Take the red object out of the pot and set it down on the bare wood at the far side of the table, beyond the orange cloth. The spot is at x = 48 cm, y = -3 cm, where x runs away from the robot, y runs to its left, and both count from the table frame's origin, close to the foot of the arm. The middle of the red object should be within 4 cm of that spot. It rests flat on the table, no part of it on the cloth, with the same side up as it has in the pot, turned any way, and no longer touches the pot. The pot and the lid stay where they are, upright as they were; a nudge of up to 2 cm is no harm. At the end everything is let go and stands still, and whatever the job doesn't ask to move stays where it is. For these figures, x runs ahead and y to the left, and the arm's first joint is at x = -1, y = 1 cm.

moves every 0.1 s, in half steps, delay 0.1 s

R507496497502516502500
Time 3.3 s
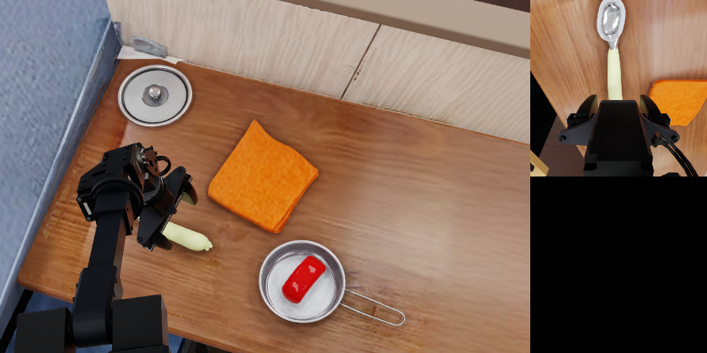C562 R474703339517598507455514412056

R518486499506532503500
R527484497506538503500
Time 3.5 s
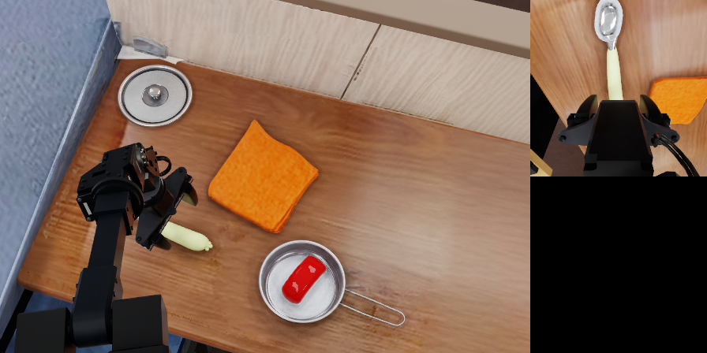C562 R474703339517598506450514415056

R538482492504540503500
R542480491503542505500
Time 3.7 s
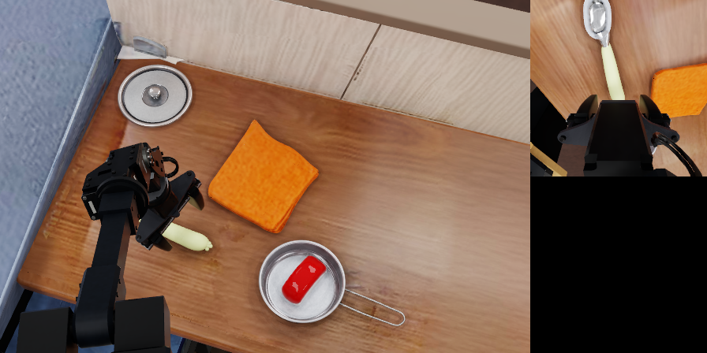C562 R476703338516599505438514423056

R544482492505542505500
R544484490506542503500
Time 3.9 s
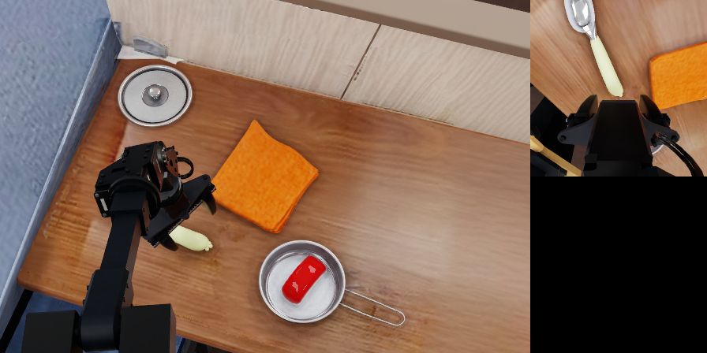C562 R479702337515599503427513433056

R543484487504540503500
R543486485503540505495
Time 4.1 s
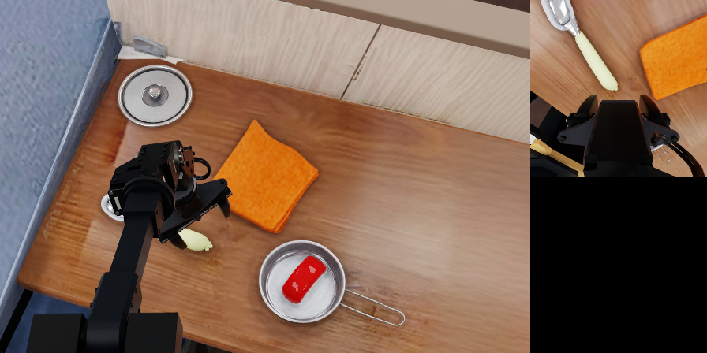C562 R482700336514599502418513445056

R543486487503542505495
R545488486504542503500
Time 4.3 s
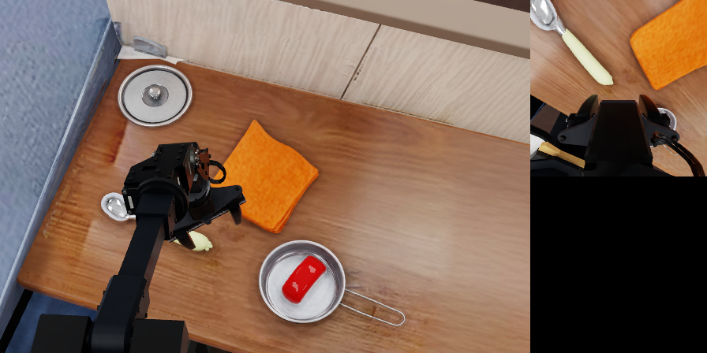C562 R486700335512599501410511457053

R545488486506540503500
R543490485504542503500
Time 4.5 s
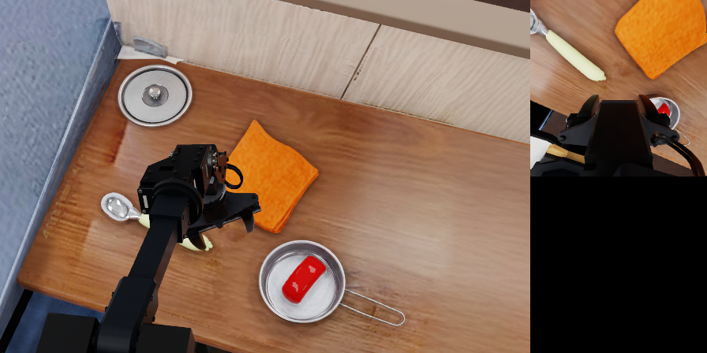C562 R489699334511599500405510471052

R543490485504542503500
R543490485503540505500
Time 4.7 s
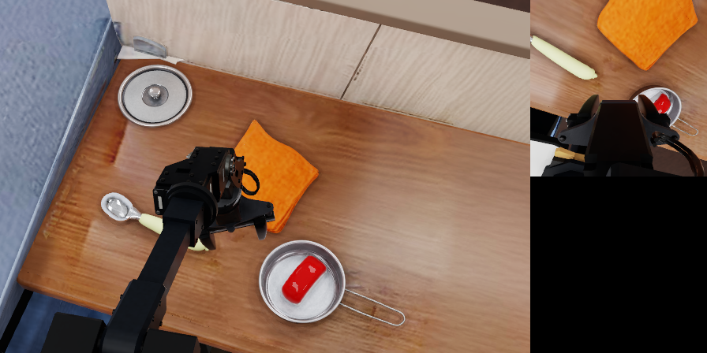C562 R493699333509600500401509486052

R545492486503542505500
R546494484504542503500
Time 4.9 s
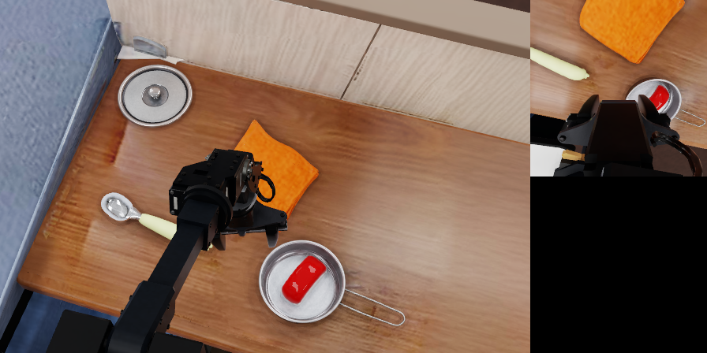C562 R496699331507600499400507500052

R545492486504542503500
R543496485504542503495
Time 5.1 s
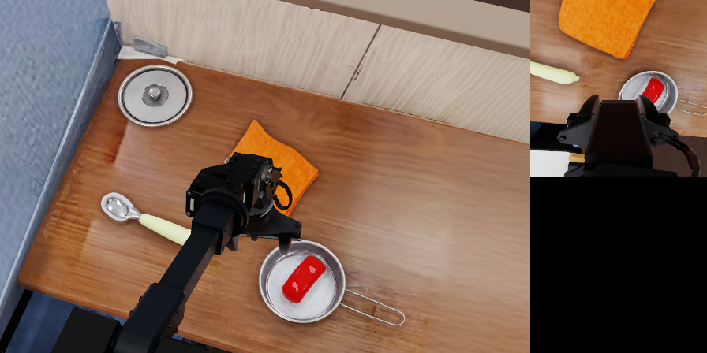C562 R500699330506600499401506515052

R543498485504540503495
R530496491504524503500
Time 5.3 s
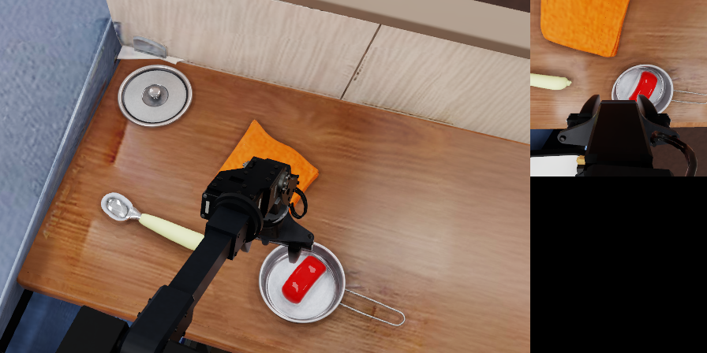C562 R503699329504600499405504530049

R526498492504522501500
R528498493504526501500
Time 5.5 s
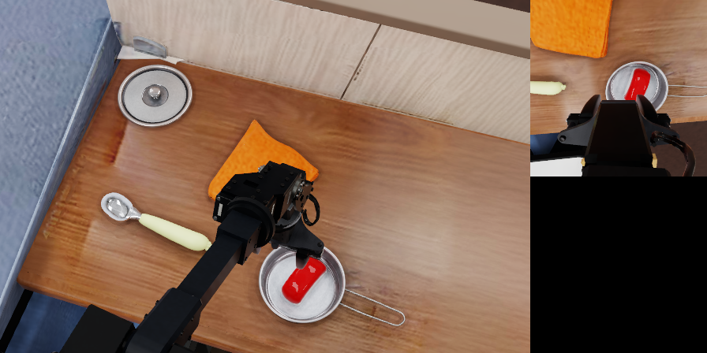C562 R505699328503600500407503538048

R530500491502524502500
R523500494500514500500
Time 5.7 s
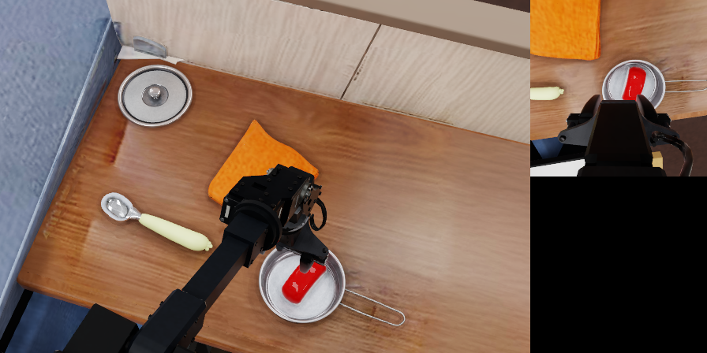C562 R507699327502600500411502546048

R519502495502512500500
R517502497502514500500
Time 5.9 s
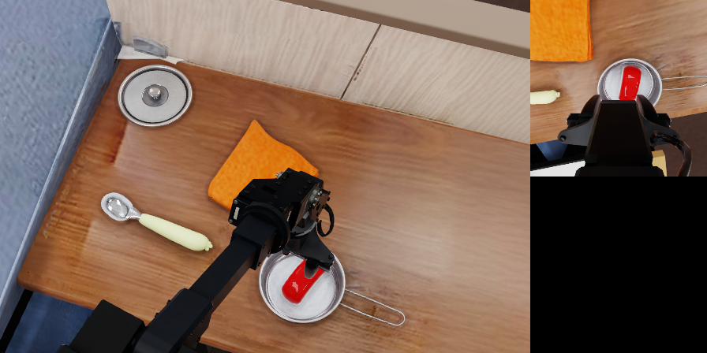C562 R508700326501600499413501550048

R521502496502518500500
R521504496502518498500
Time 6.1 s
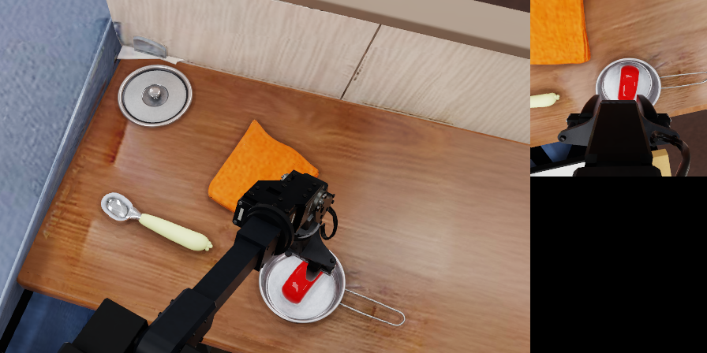C562 R509700326500600499416500555048

R521504498504516499500
R516500499502510500500
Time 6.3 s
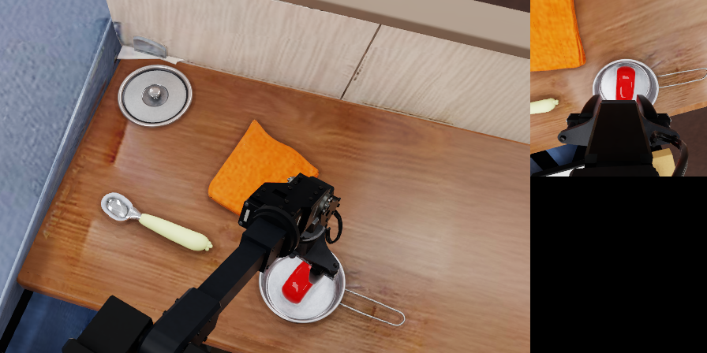C562 R511701325500600500420500560048

R513498498
R510496500
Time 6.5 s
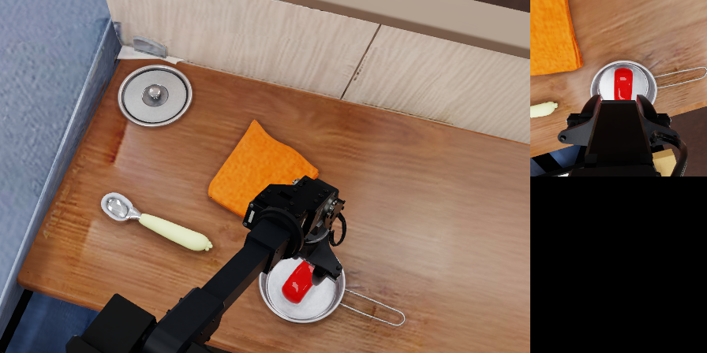C562 R511701325499600500421499562048

R508496501
R508496501
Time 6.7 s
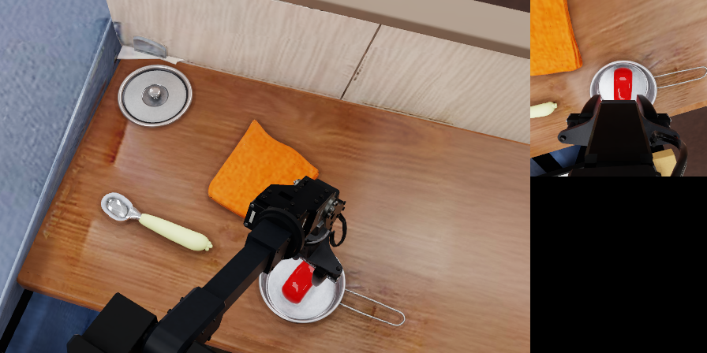C562 R511702325499600500421499562048

R506498499
R504498501
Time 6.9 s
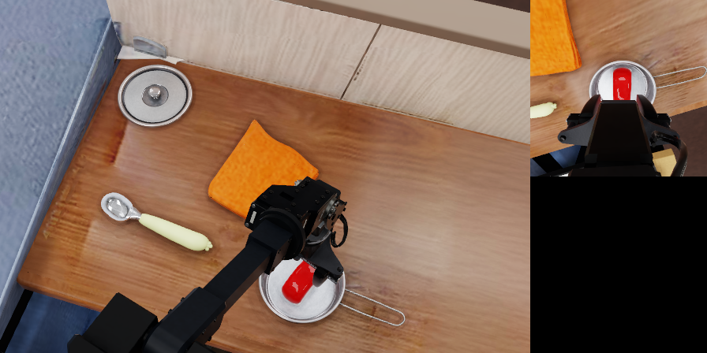C562 R512702325499600500422499562048

hold
hold
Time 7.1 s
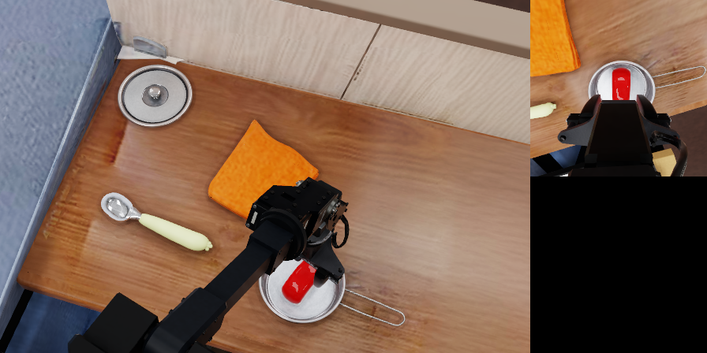C562 R512701325499600500422499563048

hold
R501516496
R501532494
R501534494
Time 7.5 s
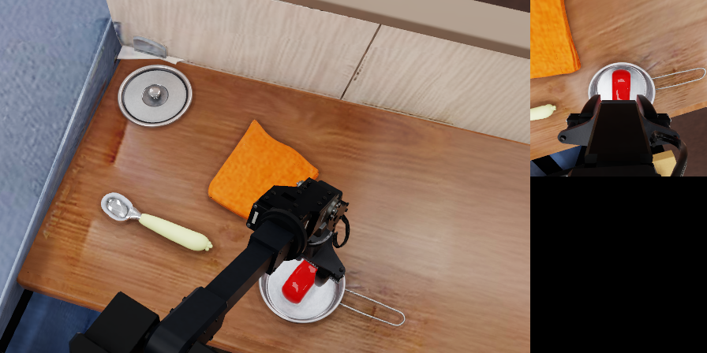C562 R512703325500600501422499563048

R497530491
R497522493
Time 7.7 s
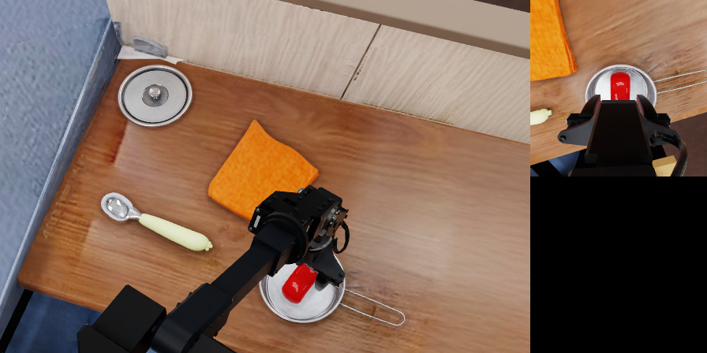C562 R512706325500600501422499563048

R499520496
R499518496500502500500
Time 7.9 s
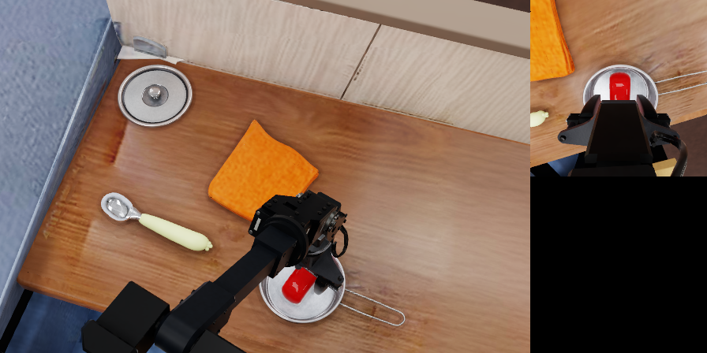C562 R512708325500600501422499563048

R499518496
R499518494
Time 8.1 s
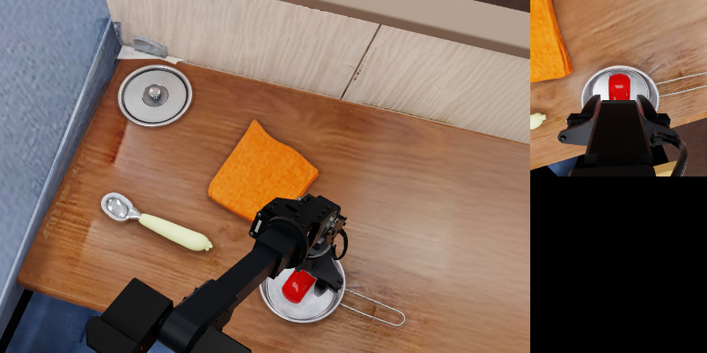C562 R512709324500600501422499563048

R499516494
R498510498
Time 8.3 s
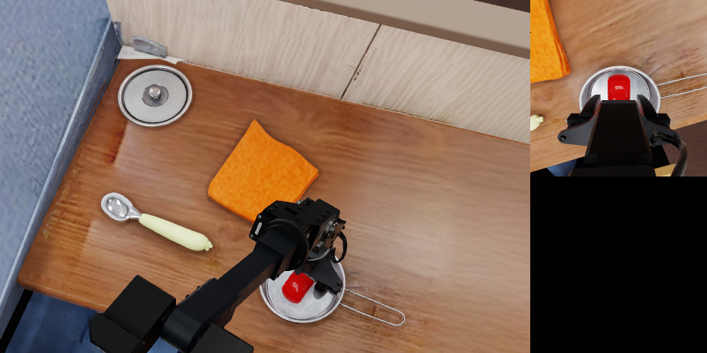C562 R512711324500600501423499563048

R500504498
hold
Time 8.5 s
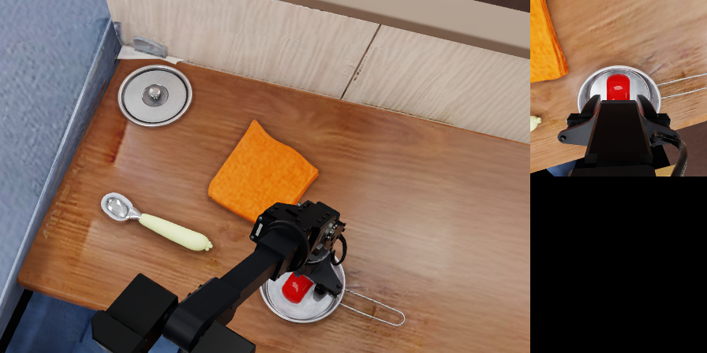C562 R512711324500600501423499563048

hold
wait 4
R498502500500500500460
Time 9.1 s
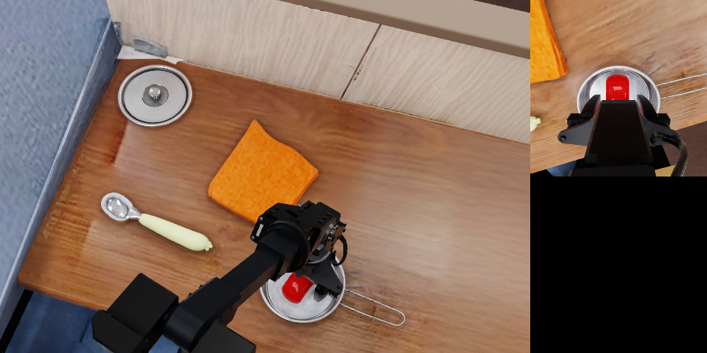C562 R513712324500600501423499564048

R498502500500500500460
R498500500500500500467
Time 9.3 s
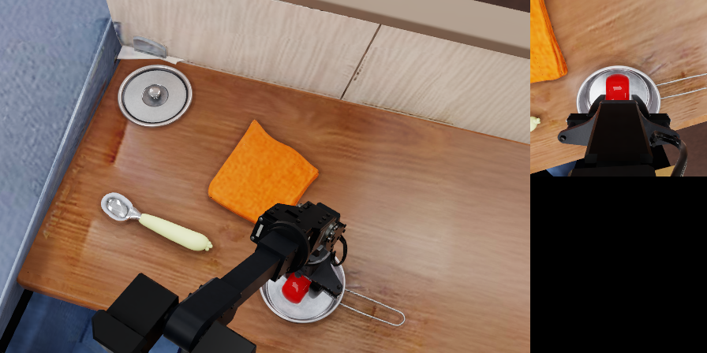C562 R513712324500600501423499564031

R500500500500500500471
R500500500500500500471
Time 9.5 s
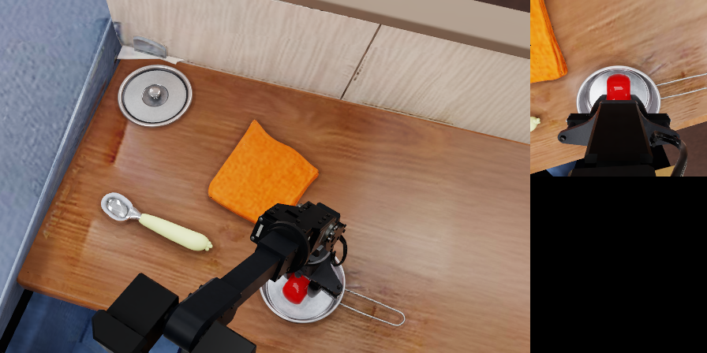C562 R513712324500600501423499564030

R498500502500500500471
R500472500
R500444500
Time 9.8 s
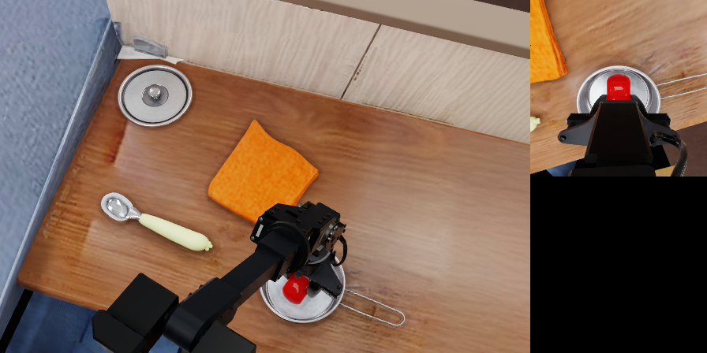C562 R512712323500600500423500564030

R504430521
R509426542
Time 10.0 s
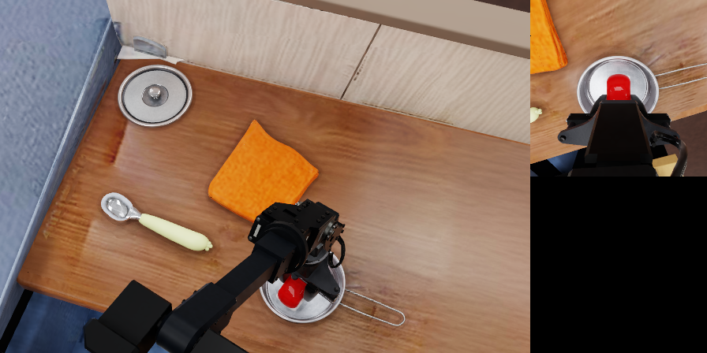C562 R511708322498600497423500564030

R508452536
R505478517
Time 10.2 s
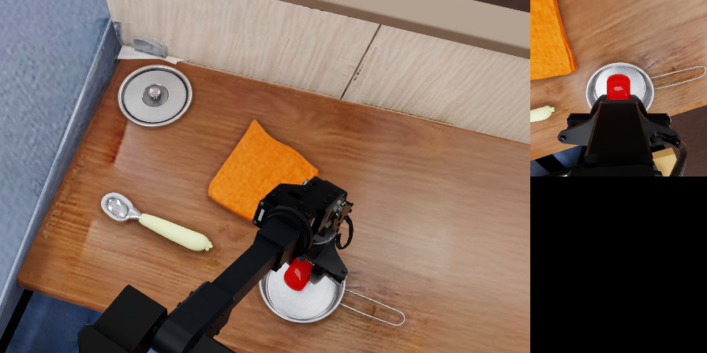C562 R513702325498600498424500565030

R497492506
R497492506
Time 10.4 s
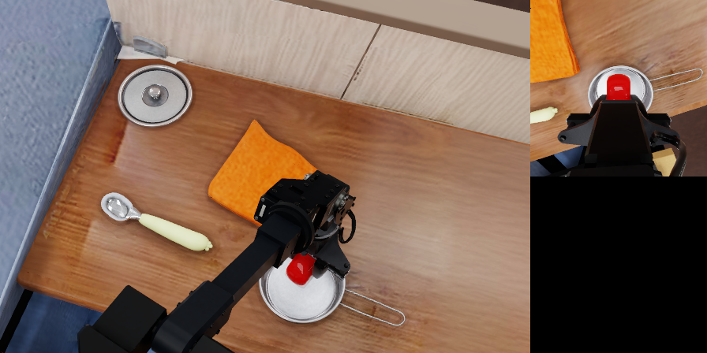C562 R514701326498600499424499565030

R499492508
R497492508
R499492504
R498496502
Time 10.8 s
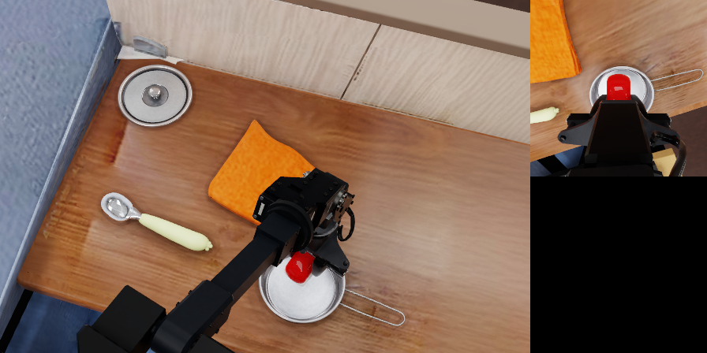C562 R513701327498600499423499564030

hold
hold
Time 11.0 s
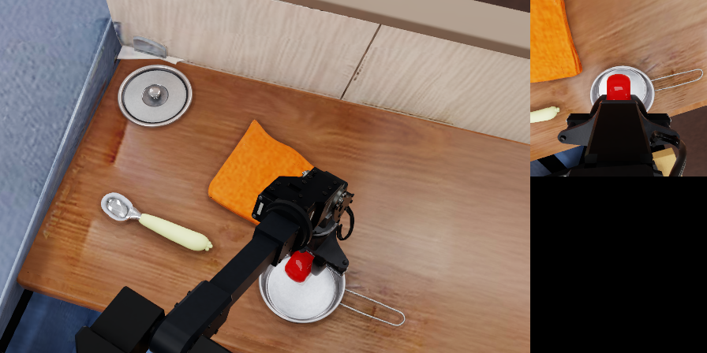C562 R513700327499600499423499564030

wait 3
R506496523500502500490
R510494544500504500490
R513498563
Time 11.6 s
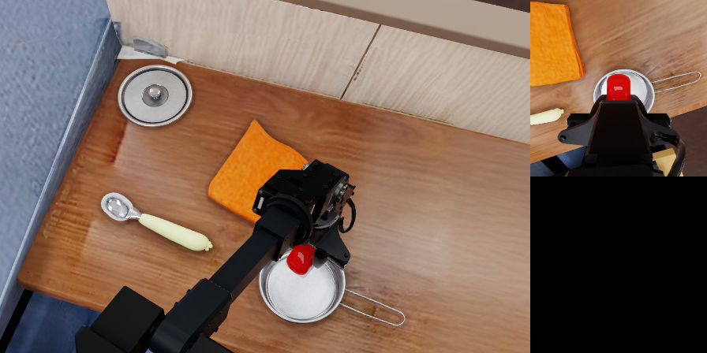C562 R514698330500600501424499565030

R513506567498502502490
R513506567
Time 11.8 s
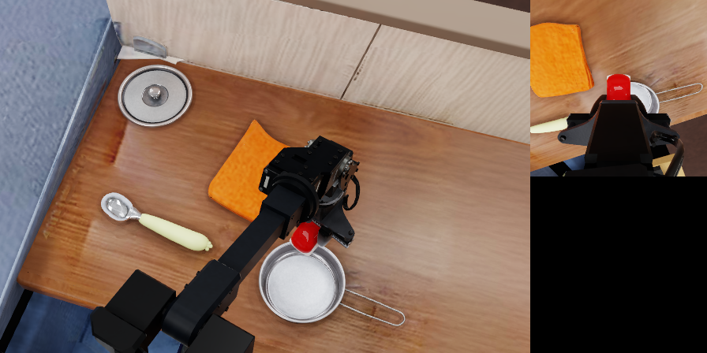C562 R516697337500600501425499566030

R513508565498502502490
R514510570498504502490
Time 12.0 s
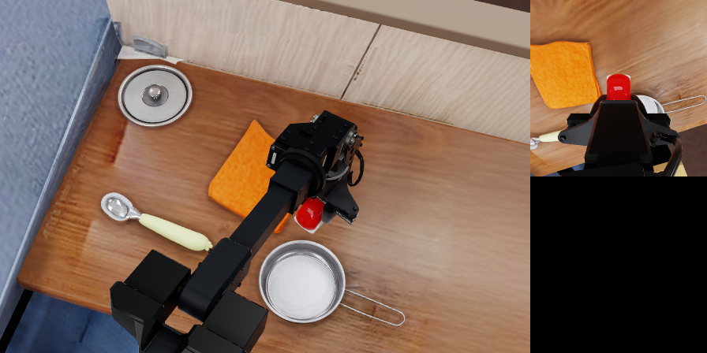C562 R517697344500600501426499567030

R513512567
R513516565498502500490
